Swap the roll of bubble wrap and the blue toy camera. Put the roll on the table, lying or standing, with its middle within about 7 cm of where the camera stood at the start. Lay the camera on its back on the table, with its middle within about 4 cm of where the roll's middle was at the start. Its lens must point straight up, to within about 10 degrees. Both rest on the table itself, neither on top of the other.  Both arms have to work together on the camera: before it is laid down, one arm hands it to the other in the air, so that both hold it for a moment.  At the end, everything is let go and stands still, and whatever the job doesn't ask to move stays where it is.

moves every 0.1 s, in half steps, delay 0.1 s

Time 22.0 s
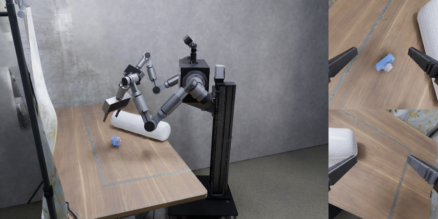C520 R420650781441572463429475566085e484660805 L417664661462584539567496574086e481658622 E500546

R506498472502480518500 L502510496498514496500
R506500472502482516500 L502510496500514496500
R508500472504482516500 L502512496500512496500
R508498472504480516500 L502512496500512496500
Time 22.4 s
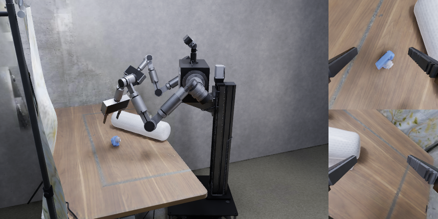C520 R421649775438565456424465555085e488665804 L418667660468585541574495567086e480657620 E500546

R506498472502480516500 L504510496500514496500
R504498484500490510500 L502504496500508498500
R504500484502490510500 L500506496500508498500
R506498476504484514500 L502510496498512496500
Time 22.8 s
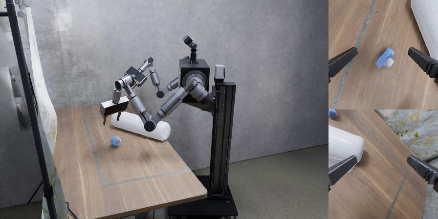C520 R422649770437559450422456545085e492669804 L419669659474586544579493561086e480656618 E500546

R508498472502480514500 L502510496498512496500
R506498472502480516500 L502510496500512496500
R506500472502482516500 L504512496500514496500
R508500472502482516500 L504510496500514496500
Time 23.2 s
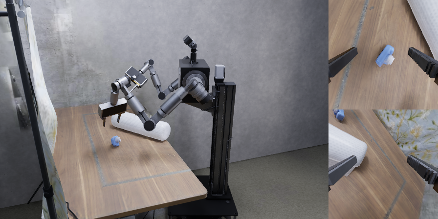C520 R424648764438553442423446533085e495672805 L419671658480587545584491553086e480655617 E500546

R508498472502480516500 L502510496500512496500
R506498472504480516500 L502510496498512496500
R506498472504482516500 L502510494498514496500
R504500484500490508500 L502506496500508498500
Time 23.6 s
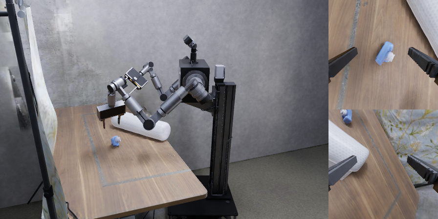C520 R425648758441547435426436521085e499675805 L420674657487588546589489545086e479653615 E500546

R504500484500488508500 L502506498500506498500
R506498476502482514500 L502510496500512496500
R508498474504482516500 L502510494500514496500
R508498474504482516500 L502508496498512496500
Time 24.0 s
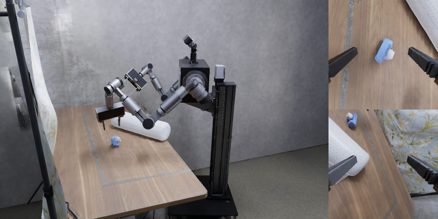C520 R426648754444543429431429512085e501677806 L420676657493588547592487538086e478651614 E500546

R506498472502482516500 L502510496498512496500
R506500472502482516500 L502510496500514496500
R508500472502480516500 L502510496500514496500
R508498472502480516500 L502510496500512496500
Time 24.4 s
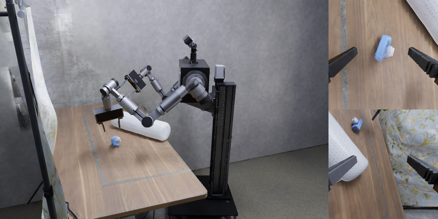C520 R428648748449538422439420501085e502678807 L421679656500589546595485529086e477648614 E500546

R508498474502482516500 L502510496498512496500
R504498484502490508500 L502506496498508498500
R504498486502490508500 L502504498500508498500
R504498480502486512500 L502506498500510496500
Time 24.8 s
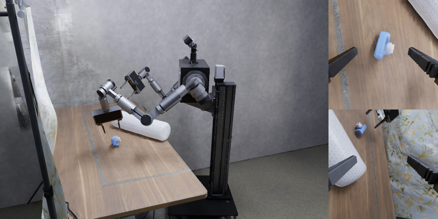C520 R429648743455535418448415493085e503679807 L421681655506589545596483521086e476646614 E500546

R504498478502484512500 L502508496500510496500
R506498482502486512500 L500506496500508498500
R506498484502488510500 L500506498500508498500
R504498484502490508500 L502504498500508498500
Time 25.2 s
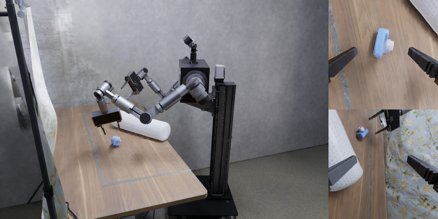C520 R430648739461532414456411486085e502678808 L421683654511589545597480515086e475643614 E500546

R502498486500490508500 L502504498500506498500
R504498486500492508500 L500504498500506498500
R504498488502492506500 L500504498500506498500
R502498490502492506500 L500502500
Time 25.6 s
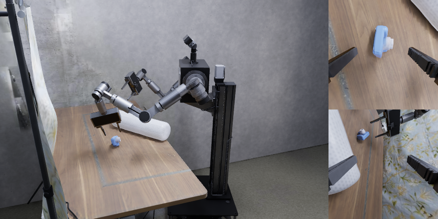C520 R431648736465531412463409483085e501678808 L422684653515589544597479510086e474641614 E500546

R502498492500494506500 L502502500498504500500
R502498494500496504500 L502502500
R502498492500496504500 L500502498500504498500
R502498492500494504500
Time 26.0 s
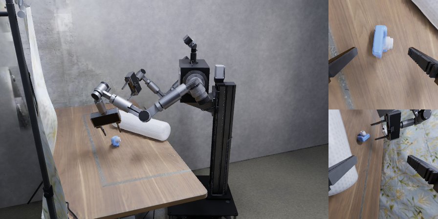C520 R431648735468530410467408481085e501677808 L422685653516589543597478507086e473640615 E500546

R502498492502494504500e494496508 L500500500500504498500
R502498492502494506500 L502502500
R502500494500494506500 L500502498500504500500
R502498492500494504500 L500502498
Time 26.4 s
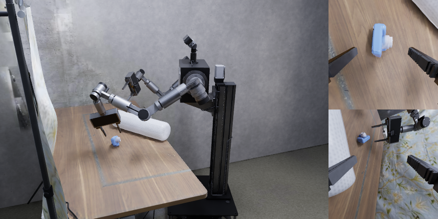C520 R432647733471530409471407479085e500677808 L422685653519588543597477505086e473639615 E500546

R502498492502496504500 L500502498500504498500
R502498492502496504500 L500502500
R502500492500494504500 L500500500500504500500
R500498494500494504500 L500502498
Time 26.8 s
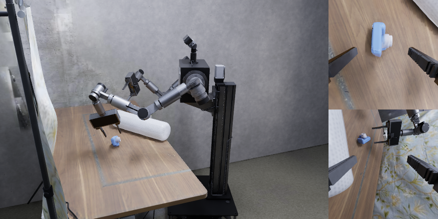C520 R432648731473530408475406477085e499676808 L422686652521588542597476502086e472637616 E500546

hold
hold
hold
hold
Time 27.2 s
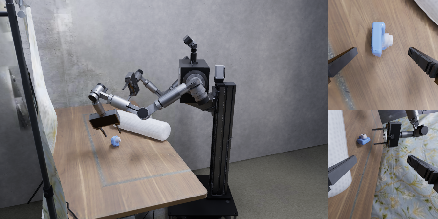C520 R432647731474529408477406476085e498676808 L422686652521588542597477501086e472638616 E500546

L502508508
L504518514
L504524516
L504524514498502498500
L504520514
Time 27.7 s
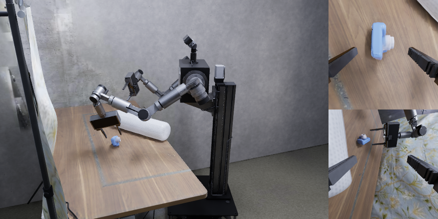C520 R432647731475529408477406476085e498676808 L423690655521588542597477500086e472640617 E500546

L504518512
L502516510
L502514510
L504514508
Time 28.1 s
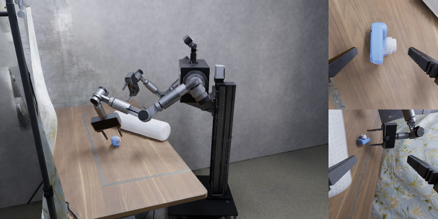C520 R432647731475529408477406476085e498676808 L423693657521589541597477500086e473642618 E500546

L504514506
L504512506
L504510506
L502510504
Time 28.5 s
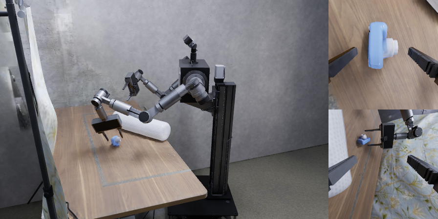C520 R432647731475529408477406476085e498676808 L424696658522589541597477499086e473644619 E500546

L502508504
L502506504
L502506504
L502508504
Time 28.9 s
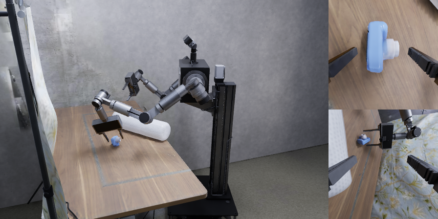C520 R432647731475529408477406476085e498676808 L424698659522589541597477499086e474645619 E500546

L502508504
L502506504
L502506504
L502506502
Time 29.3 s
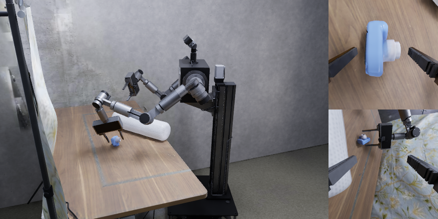C520 R432647731475529408477406476085e498676808 L425700660522589541597477499086e474646619 E500546

L502506502
L502506504
L502506504
L502504502
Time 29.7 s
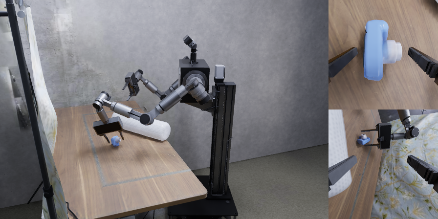C520 R432647731475529408477406476085e498676808 L425701661522589541597477499086e475647620 E500546

hold
hold
hold
hold
L500500500500498500460
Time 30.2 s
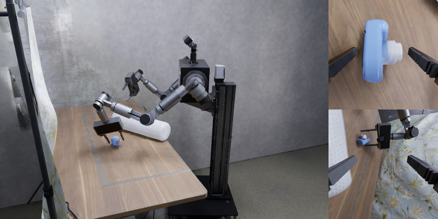C520 R432647731475529408477406476085e498676808 L425701661522589541597476500086e475648620 E500546

L500500500500500500460
L500500500500500500460
L498498500500500500460
L500498500500500500460
